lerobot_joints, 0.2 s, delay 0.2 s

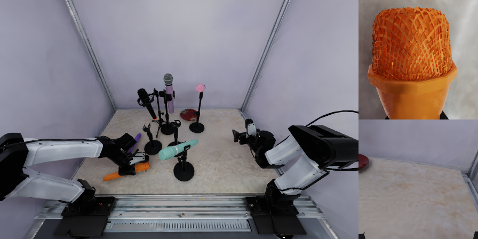R joints 0 91 12 70 -5 -8, 367 -379 120, 98 10 -17, 12 -99 12, 95. L joints -38 74 33 -37 7 34, 162 249 26, 7 -22 -97, -95 -31 0, 33. Camera -167 3 662, 76 0 -65, 0 -100 0
{"right_j1.pos": -0.2, "right_j2.pos": 91.0, "right_j3.pos": 11.6, "right_j4.pos": 70.2, "right_j5.pos": -4.9, "right_j6.pos": -8.0, "right_grip.pos": 100, "left_j1.pos": -38.0, "left_j2.pos": 74.1, "left_j3.pos": 32.7, "left_j4.pos": -37.2, "left_j5.pos": 6.8, "left_j6.pos": 33.6, "left_grip.pos": 35}

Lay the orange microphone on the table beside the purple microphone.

{"right_j1.pos": -0.2, "right_j2.pos": 91.0, "right_j3.pos": 11.6, "right_j4.pos": 70.2, "right_j5.pos": -4.9, "right_j6.pos": -8.0, "right_grip.pos": 100, "left_j1.pos": -38.2, "left_j2.pos": 74.3, "left_j3.pos": 32.7, "left_j4.pos": -38.4, "left_j5.pos": 6.5, "left_j6.pos": 33.2, "left_grip.pos": 0}
